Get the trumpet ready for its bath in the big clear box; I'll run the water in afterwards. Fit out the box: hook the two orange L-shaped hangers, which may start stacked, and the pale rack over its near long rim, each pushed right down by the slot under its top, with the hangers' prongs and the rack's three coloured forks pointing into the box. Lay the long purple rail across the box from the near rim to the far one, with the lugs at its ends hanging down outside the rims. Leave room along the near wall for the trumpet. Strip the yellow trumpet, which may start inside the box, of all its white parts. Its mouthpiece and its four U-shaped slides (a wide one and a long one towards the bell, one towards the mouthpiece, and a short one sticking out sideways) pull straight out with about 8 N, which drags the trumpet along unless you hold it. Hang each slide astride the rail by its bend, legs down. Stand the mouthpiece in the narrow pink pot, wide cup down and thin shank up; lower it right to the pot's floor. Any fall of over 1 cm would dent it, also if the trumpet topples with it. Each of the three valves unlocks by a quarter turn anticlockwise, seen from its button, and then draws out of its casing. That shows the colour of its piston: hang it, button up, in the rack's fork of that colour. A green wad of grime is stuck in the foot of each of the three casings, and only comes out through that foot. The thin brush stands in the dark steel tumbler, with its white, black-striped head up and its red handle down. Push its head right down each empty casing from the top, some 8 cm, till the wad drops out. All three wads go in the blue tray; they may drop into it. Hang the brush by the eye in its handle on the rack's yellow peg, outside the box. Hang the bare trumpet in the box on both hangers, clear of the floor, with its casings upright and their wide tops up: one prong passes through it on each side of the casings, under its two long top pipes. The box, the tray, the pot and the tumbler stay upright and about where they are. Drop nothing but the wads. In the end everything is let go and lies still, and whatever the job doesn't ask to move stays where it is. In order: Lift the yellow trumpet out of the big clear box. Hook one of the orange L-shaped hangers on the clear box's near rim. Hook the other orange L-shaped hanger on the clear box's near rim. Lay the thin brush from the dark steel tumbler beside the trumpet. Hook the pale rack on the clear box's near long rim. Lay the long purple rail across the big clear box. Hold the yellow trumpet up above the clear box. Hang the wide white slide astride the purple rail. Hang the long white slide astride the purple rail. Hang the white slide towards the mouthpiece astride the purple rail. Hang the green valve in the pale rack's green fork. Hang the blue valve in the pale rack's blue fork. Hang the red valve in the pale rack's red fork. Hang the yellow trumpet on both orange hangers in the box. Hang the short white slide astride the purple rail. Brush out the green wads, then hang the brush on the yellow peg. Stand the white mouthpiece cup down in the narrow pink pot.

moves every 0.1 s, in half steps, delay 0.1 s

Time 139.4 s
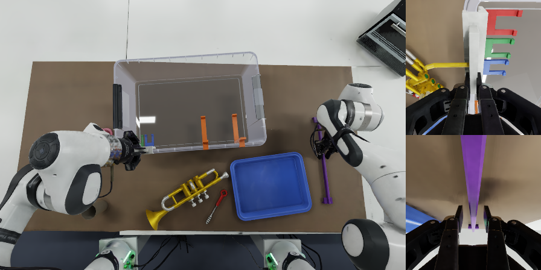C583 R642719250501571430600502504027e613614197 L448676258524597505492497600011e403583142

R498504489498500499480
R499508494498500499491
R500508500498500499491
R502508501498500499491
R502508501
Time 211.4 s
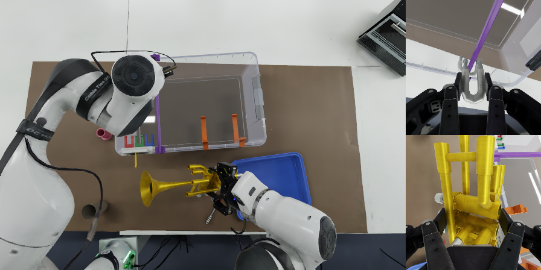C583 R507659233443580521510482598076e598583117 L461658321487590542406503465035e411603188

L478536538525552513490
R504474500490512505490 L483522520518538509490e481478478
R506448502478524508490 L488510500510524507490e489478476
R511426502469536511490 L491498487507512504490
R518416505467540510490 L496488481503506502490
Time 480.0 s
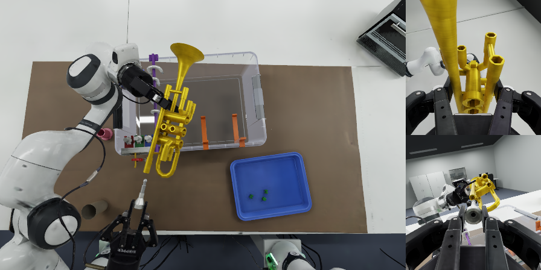C583 R464621224523491597596520479027e562594149 L485619281574474438467406500057e397635212

hold
R529502495504502498490
R560504491505502496490
R587506487509500494490
R579500489509496497490
R595496490512494496490
R608496491512494496490
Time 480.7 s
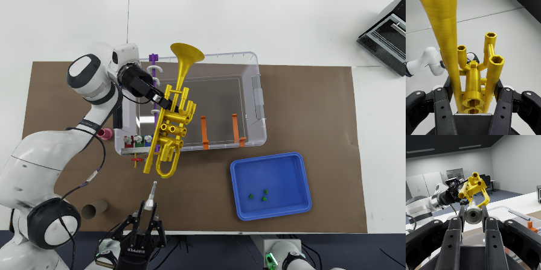C583 R471624222526490596596517476027e565593147 L485619281574474438467406500057e397635212

R619502493513494494490
R600502496512492496490
R602508497513492494490
R605514499513492494490
R614522500516492494490
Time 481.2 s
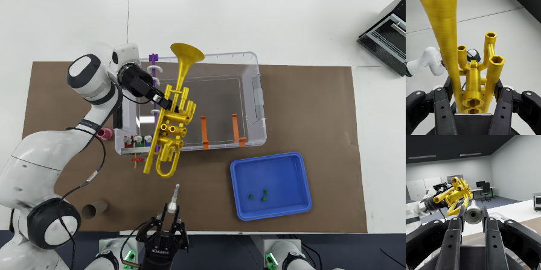C583 R485625220525483595596514477027e574587141 L485619281574474438467406500057e397635212

R597518501513492494490
R588534504518492490490
R577548507522490488490
R569560511526490486490
R531564511529490485490 L504500505496492507490
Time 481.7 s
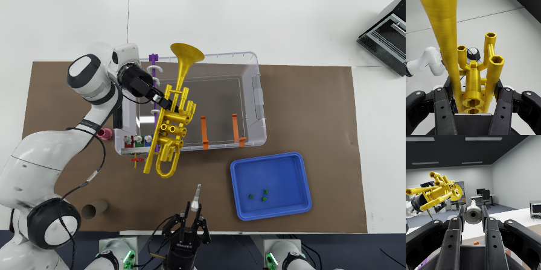C583 R499632220524474594597510478027e579585138 L485619281574474438467406500057e397635212

R492568512527490484490 L509498508491484511490
R462570511523492486490 L512498510487480516490
R439572510518492490490 L515492510485476519490
R424570508516494494490 L516488508484474521490
R411564505515494495490 L516486508483470520490
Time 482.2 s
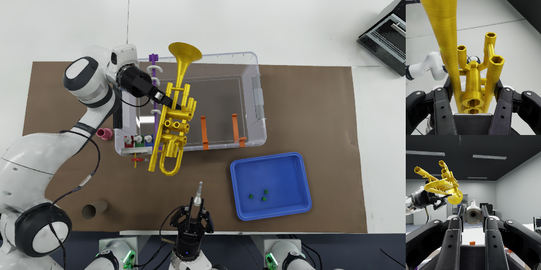C583 R498644220518460590598502482027e570590146 L486620283580476445473404503057e394629209

R429546507511496498490 L513488506486476515490
R427544506511496498490 L509492508485476516490
R421540504511496498490 L507494512485474516490
R412540500512496496490 L507494519484470518490
R426532500510496495490 L502492516486474515490
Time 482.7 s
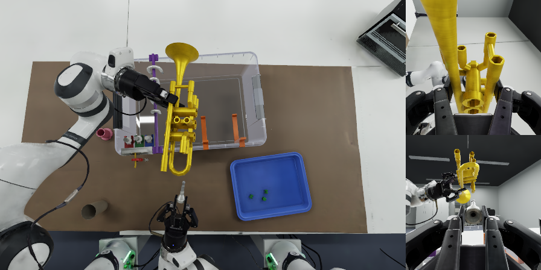C583 R485653220515454588599501483027e555601155 L490619284588481457483402508057e391617202

R422536500509498494490 L502492516486472515490
R417536499510498492490 L501490517485472516490
R408536498512498493490 L501492520485468519490
R423530498510498495490 L496490517487474516490
R448520500508498495490 L497488519485468519490
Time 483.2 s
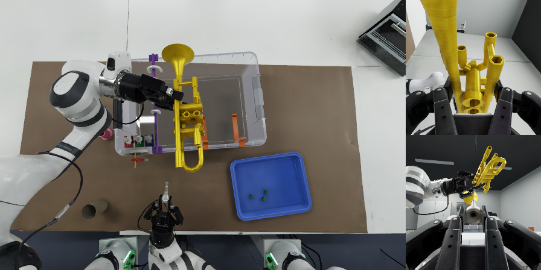C583 R472660219513450586599498484027e545611158 L493620287595487470492402515057e391608194

R470508502507498497490 L499488523483462522490
R483496504506498499490 L500490529478454526490
R488488504506496499490 L502492527478452531490
R489488502504496498490 L498492525477452533490
R487490501504496498490 L495492526478452531490
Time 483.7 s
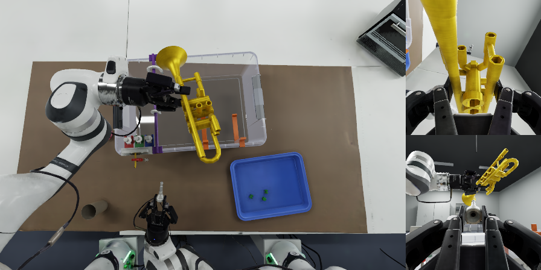C583 R468663219514449585598498483027e541617158 L496622290600500490503404528057e395599184

R492494502 L497492527478452531490
R494496501 L499492528479452529490
L498494529479452529490
L496496528480452530490
L493500529480454530490
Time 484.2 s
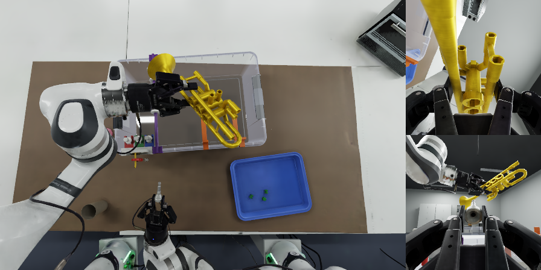C583 R467662219513448584599498484027e541617158 L500626294597521515512412546057e401592172

L492500531482456531490
L492502531482456531490
L493502533482456531490
L492504535483456530490
L492504535484456528490
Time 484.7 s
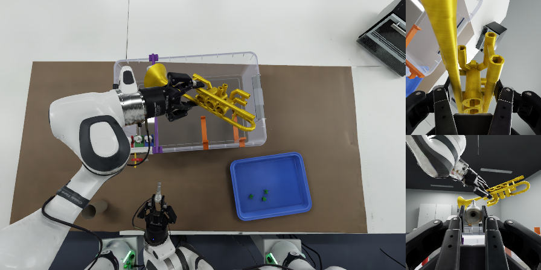C583 R467662219513448584599498484027e541617158 L504634298581548534517426565057e406590168

L490508538484456528490
L492512542485456526490
L494518546485458524490
L498522551487458525490
L502528556487458525490
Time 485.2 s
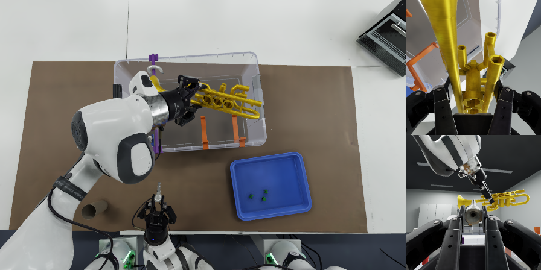C583 R466662219512448584599498484027e541617158 L504643299558569543513440579057e411591169

L507530559487458525490
L510532559485462524490
L508530558486466522490
L504518557491470518490
L500510555495476516490
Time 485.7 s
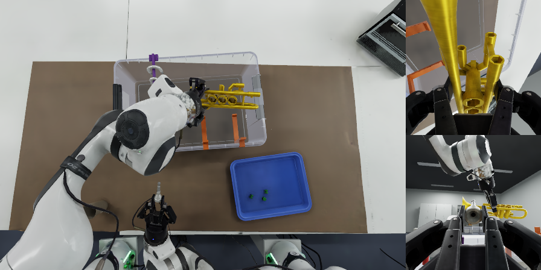C583 R466662219512448584599498484027e541617158 L507654301538582543503452588057e416595174

L497502553499480513490
L494494546500484512490
L493490543501486510490
L493486541502486511490
L493484541503488509490
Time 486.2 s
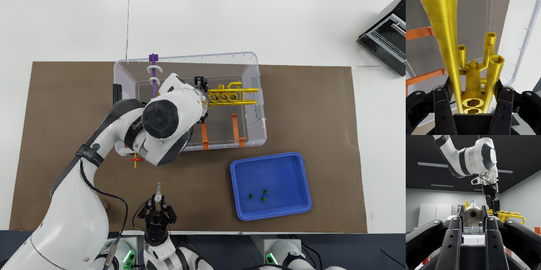C583 R466662219512448584599498484027e541617158 L508660304527587541497458591057e421599180

L494486539503488509490
L494484539503490509490
L491480537505492508490
L492474535507494507490
L490470534508496505490
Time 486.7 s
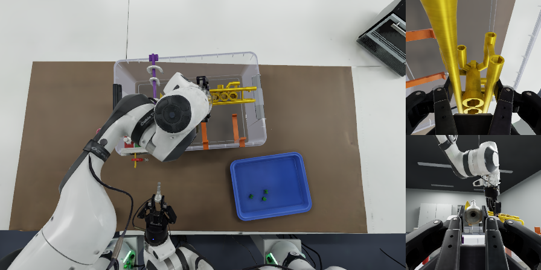C583 R466662219512448584599498484027e541617158 L509664305522589539494461592057e424602182

L489468531508496505490
L488468530508496505490
L488468530508496505490
L491472525508498503490
L496480517
